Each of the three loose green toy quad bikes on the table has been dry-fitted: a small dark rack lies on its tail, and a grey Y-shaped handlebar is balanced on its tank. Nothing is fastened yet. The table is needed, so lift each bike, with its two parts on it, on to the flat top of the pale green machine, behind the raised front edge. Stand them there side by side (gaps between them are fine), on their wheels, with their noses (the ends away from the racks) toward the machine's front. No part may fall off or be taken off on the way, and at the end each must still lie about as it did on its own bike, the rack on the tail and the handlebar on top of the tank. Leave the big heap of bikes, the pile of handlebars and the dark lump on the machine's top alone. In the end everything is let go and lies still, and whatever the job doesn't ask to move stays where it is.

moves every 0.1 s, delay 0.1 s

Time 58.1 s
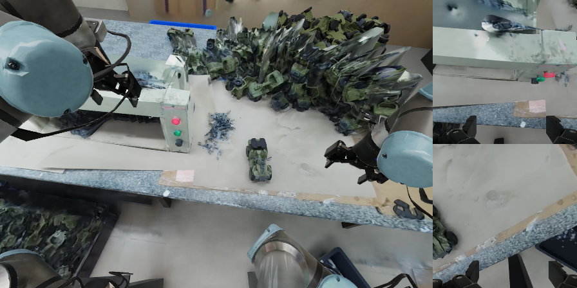C558 R598634306500600500584500446088 L443599339501599515600500493088

L600544531496497497500
L632563529495497498500
L602549519496497498500
L634571513495496499500
L605556507496497499500
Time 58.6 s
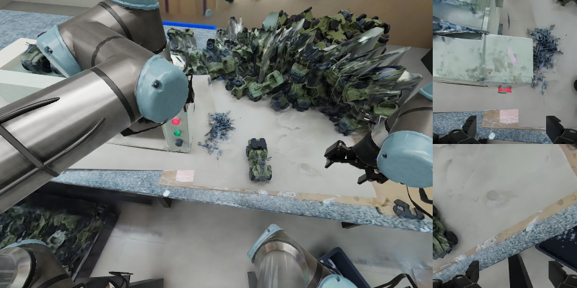C558 R598634306500600500584500446088 L475614348502599510600498496088

L637580497495496499500
L606563494496497500500
L632585480495496500500
L601566481496497500500
L619584467495497501500
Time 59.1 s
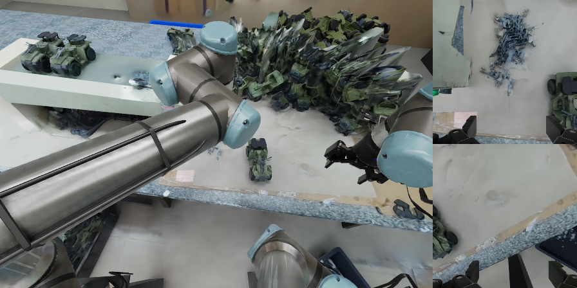C558 R598634306500600500584500446088 L510636347502600506600498500088

L589564472496498500500
L598576461496497501500
L594577457496497501500
L573561464497497501500
L558550469498498501500
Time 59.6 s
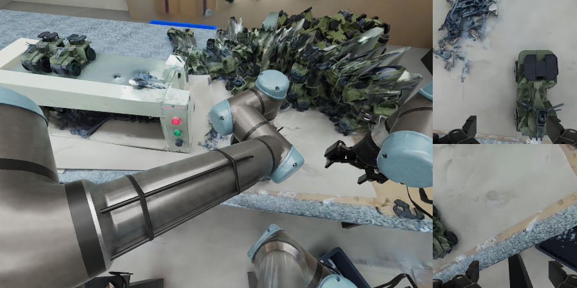C558 R598634306500600500584500446088 L540658337500600501600500503088

L537531480
L522518488
L513509494
L507503497
L504501499
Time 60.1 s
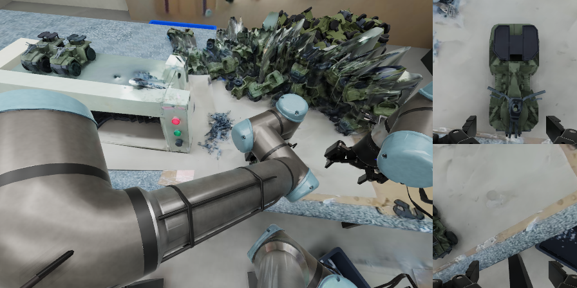C558 R598634306500600500584500446088 L551669331499600500600501504088

L503499500
L502499500
L502499500
L502499500
L502498500
L502499500
L502499500
L501499501
L501499501
hold
L501501501
L502503502
L502508503
L503512505
L502515505
L502517505
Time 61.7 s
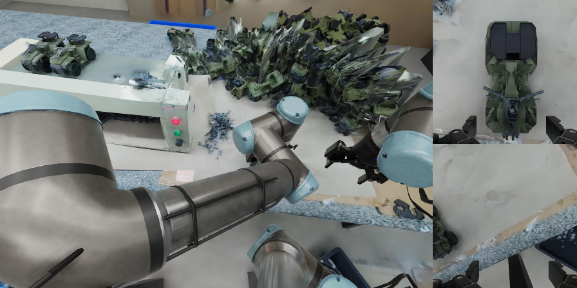C558 R598634306500600500584500446088 L552671331499600500600501504088

L501514504
L500515504
L499515503
L499514502
L499513502
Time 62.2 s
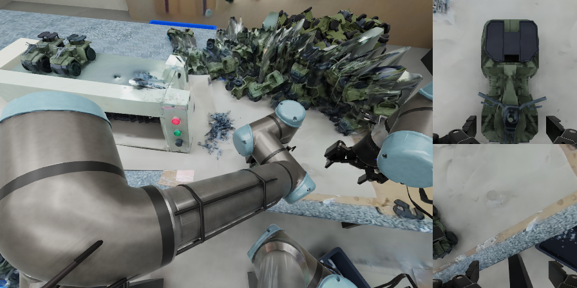C558 R598634306500600500584500446088 L552675332500600500600500504088

L499513502
L499512502
L499511502
L499510502
L499509502
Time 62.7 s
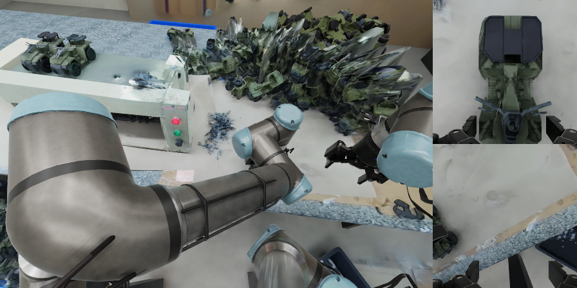C558 R598634306500600500584500446088 L552679332500600500600500504088

L499507501
L499505501500500500494
L499503500500500500494
L499502500500500500486
L499501500500500500486
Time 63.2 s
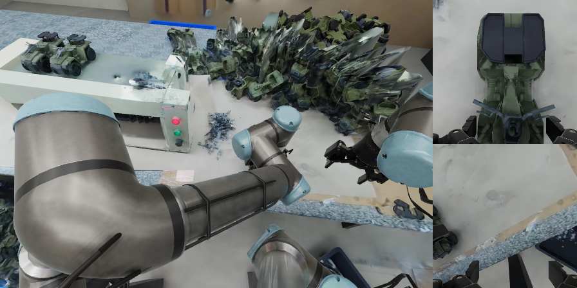C558 R598634306500600500584500446088 L552681333500600500600500504085

L500500501500500500476
L500499501500500500476
L500496501500500500460
L500494501500500500460
L500488501500500500460
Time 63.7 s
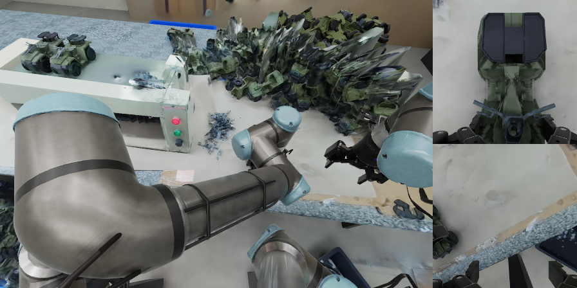C558 R598634306500600500584500446088 L552681333500600500600500504076

L500483501
L500484501
L500487501
L500491501
L500494501
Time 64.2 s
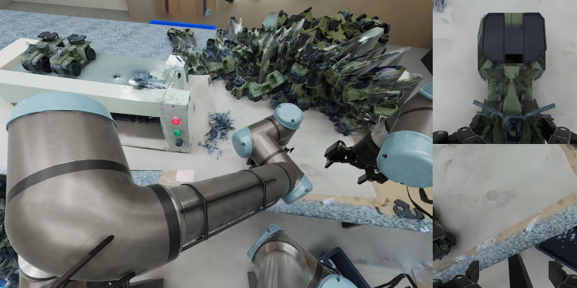C558 R598634306500600500584500446088 L552678332499600500600501504076

L500495501
L500496501
L500498501
hold
hold
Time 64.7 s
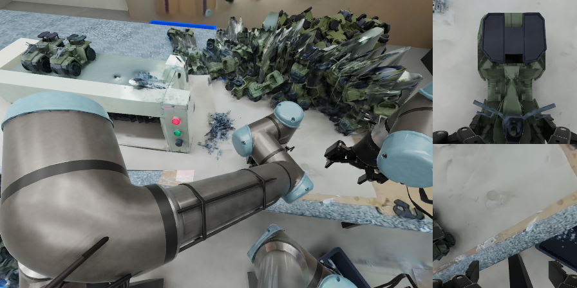C558 R598634306500600500584500446088 L552676333500600500600500504076

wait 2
L498496505
L491483518
L480462538
L463436560
L442409579
L449422567
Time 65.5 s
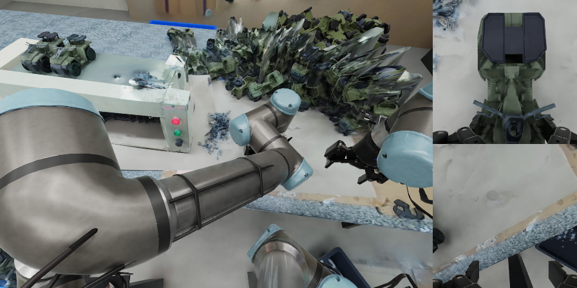C558 R598634306500600500584500446088 L548668341500600500600500504076

L430404574
L445428554
L422407561
L438428545
L412405551
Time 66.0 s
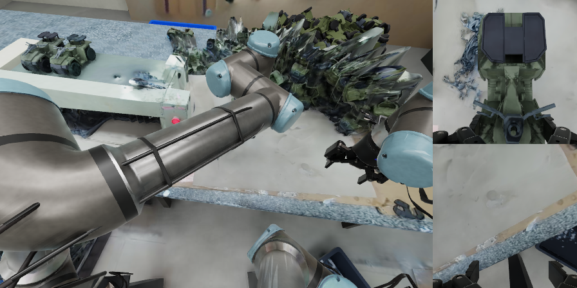C558 R598634306500600500584500446088 L530643362500600500600500504076

L430426537
L404405540
L424427528
L400408526
L423430517
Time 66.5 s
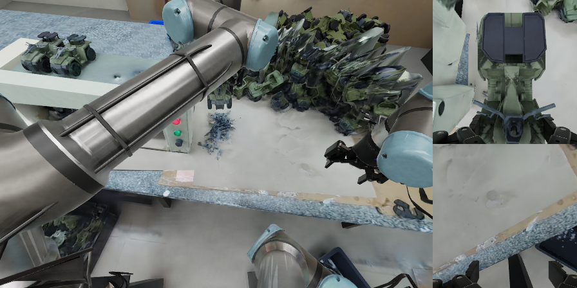C558 R598634306500600500584500446088 L506617375500600500600500504076

L403415513
L391408505
L411425502
L408425495
L418434491
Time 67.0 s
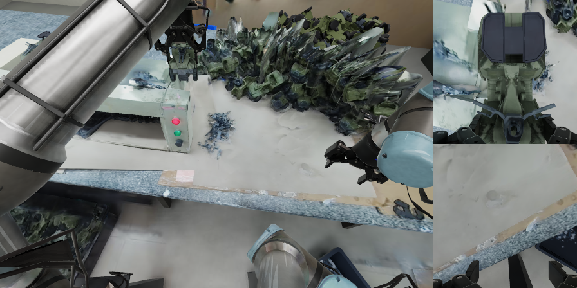C558 R598634306500600500584500446088 L477592379500600500600500504076

L433447490500501500490
L453463491
L471478494
L485488496
L493494498
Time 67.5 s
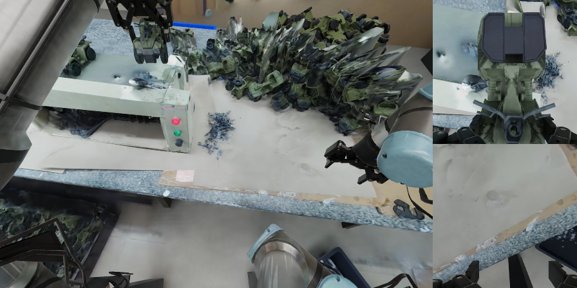C558 R598634306500600500584500446088 L459578377500600500600500504076

L497497499
hold
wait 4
L493504506
L473513520499503500490
L443527540499505500490
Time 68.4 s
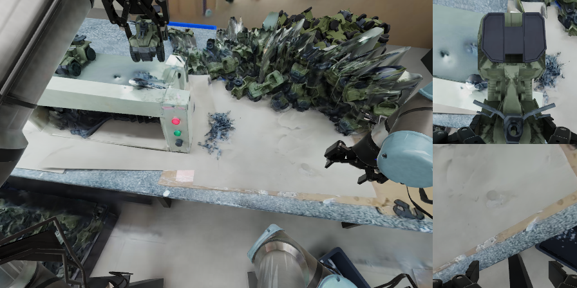C558 R598634306500600500584500446088 L457577377500600500600500504076

L409543559498509501490
L419538551498507500490
L394548557498509500490
L375555556498510500490
L396546544498508500490
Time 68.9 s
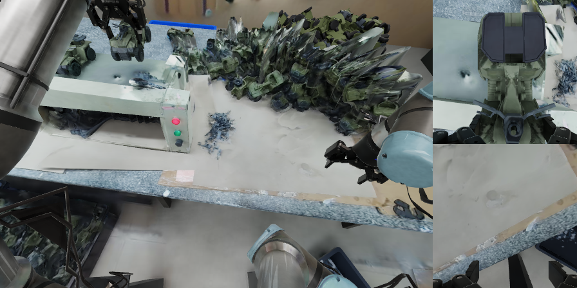C558 R598634306500600500584500446088 L435587391499600498600501496076

L385550541498509500490
L389548533498509500490
L404541525499507500490
L429531517499505500490
L456520510500503500490
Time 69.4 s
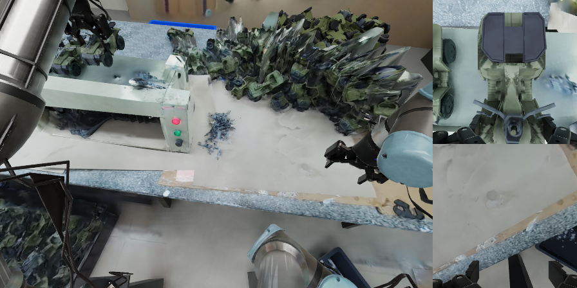C558 R598634306500600500584500446088 L402601403499600496599500487076

L476511506
L489506503
L495504502
L498503501
L499503501
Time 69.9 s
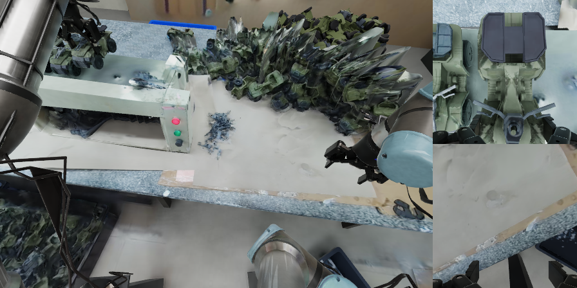C558 R598634306500600500584500446088 L394604405499600497599500485076

L499503501
L499503501
L499503501
L500503501
L500503501
L500502501
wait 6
L500503500
L500506500
L500511500499500500490
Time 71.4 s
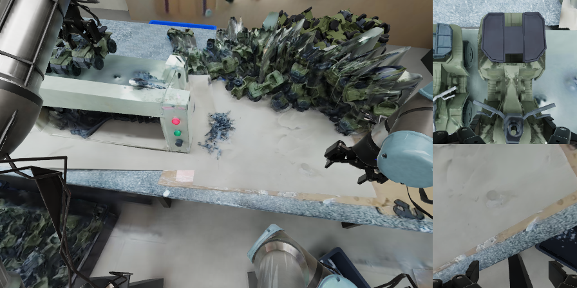C558 R598634306500600500584500446088 L394605406499600496599500485076

L500515501
L500517501
L500519501499500500490
L500520501
L500520501499500500490
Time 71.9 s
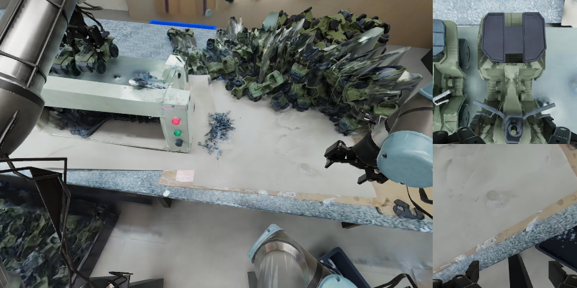C558 R598634306500600500584500446088 L394609406499600495599500485076

L500517501
L500515500
L500512500
L500510500
L500505500
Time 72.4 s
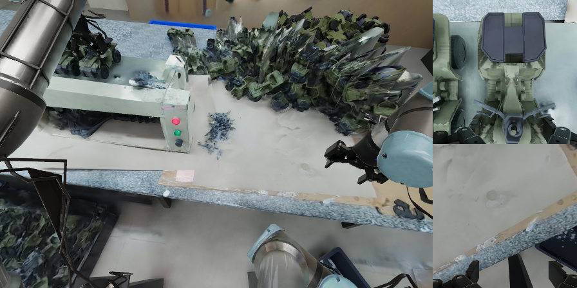C558 R598634306500600500584500446088 L394615406499600494599500485076

L500503500
L500502499499500500514
hold
hold
L500501499
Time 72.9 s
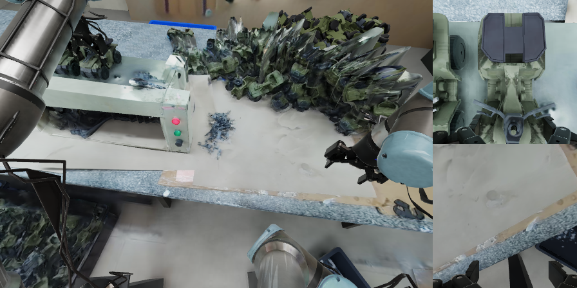C558 R598634306500600500584500446088 L394616406499600494599500485077

L500500500500500500508
hold
L500495500
L500491499
L500485498
L500481497
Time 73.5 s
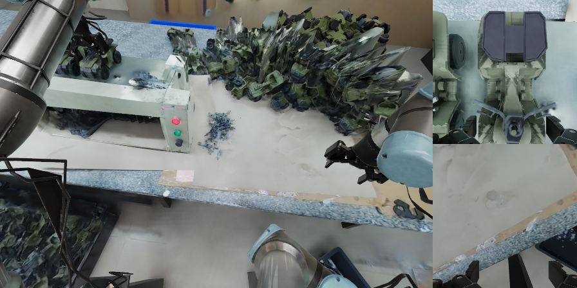C558 R598634306500600500584500446088 L394616406499600494599500485087

L500478496
L500476496
L500475495
L499475495
L499481497
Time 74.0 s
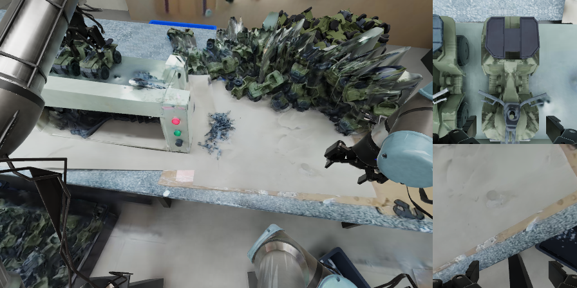C558 R598634306500600500584500446088 L394609405499600494599500485087

L499487498
L500493499
L500496499
L500498500
hold
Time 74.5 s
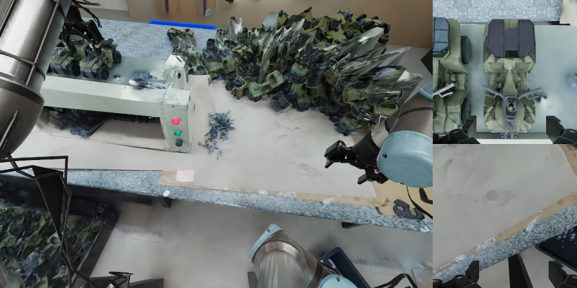C558 R598634306500600500584500446088 L394606404499600494599500485087

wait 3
L494494495502500500500
L482486484506500499500
L476481478508500499500
L479482480507500499500
L485487485505500499500
L492493491503500500500
L496496495
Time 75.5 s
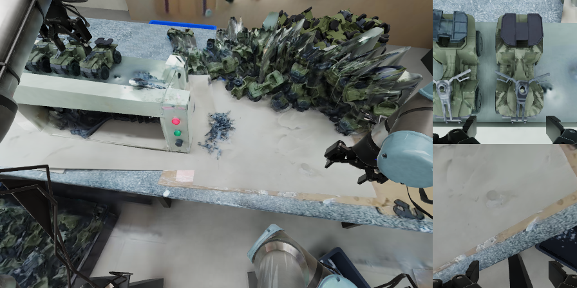C558 R598634306500600500584500446088 L388602400500600500599500485087

L498498497
L499498498
L499498499
hold
hold
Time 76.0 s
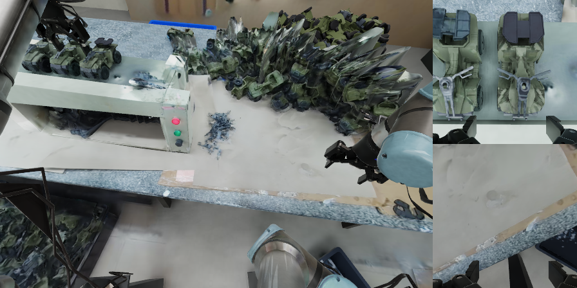C558 R598634306500600500584500446088 L388601399500600501599500485087

hold
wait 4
L488491492504500499500
L464474472511500497500
L442460451518500497500
L438457443520500497500
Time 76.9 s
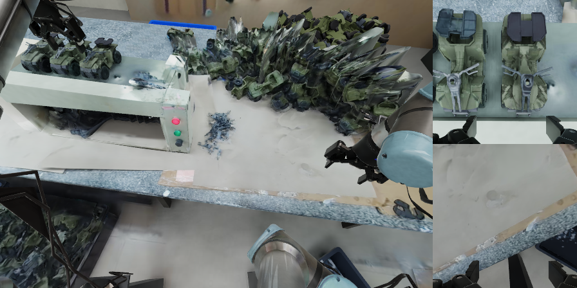C558 R598634306500600500584500446088 L384598397500600504599500485087

L451466453516500498500
L469479467511500499500
L484490482506500499500
L493496491503500500500
L497499496
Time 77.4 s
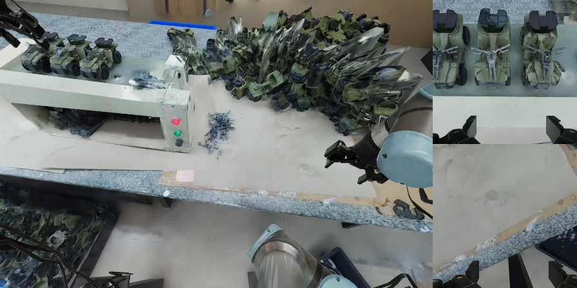C558 R598634306500600500584500446088 L371589385503598519599500485087

hold
hold
hold
hold
hold
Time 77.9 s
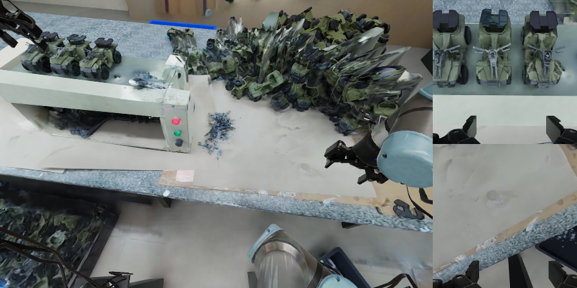C558 R598634306500600500584500446088 L370588384503598520599500485087

hold
hold
hold
hold
hold
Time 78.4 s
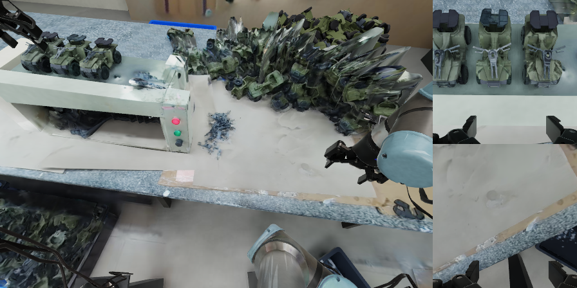C558 R598634306500600500584500446088 L370588384502598520599500485087

hold
hold
hold
hold
hold
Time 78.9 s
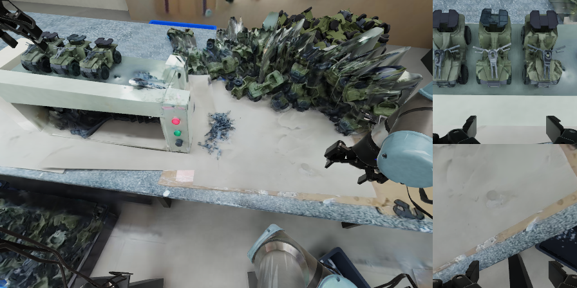C558 R598634306500600500584500446088 L370588384502598520599500485087

done
